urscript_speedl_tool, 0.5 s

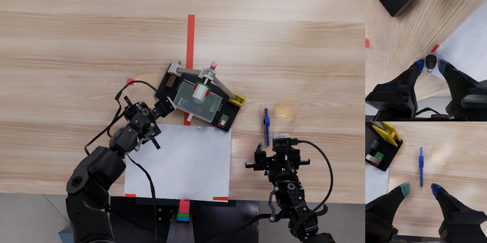R 246 1160 17, -3 80 60, 100 -1 6, 47. L -113 1197 70, -7 100 -4, 55 1 -83, 32. Camera 1209, 0 100 7, 100 0 0

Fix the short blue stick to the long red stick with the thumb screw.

speedl(in_tool([0.000, 0.000, 0.000, 0.00, 0.00, 0.00]), a=5) # right
rq_move(124) # right
speedl(in_tool([0.002, 0.000, 0.001, -0.01, -0.01, 0.02]), a=5) # left
rq_move(255) # left
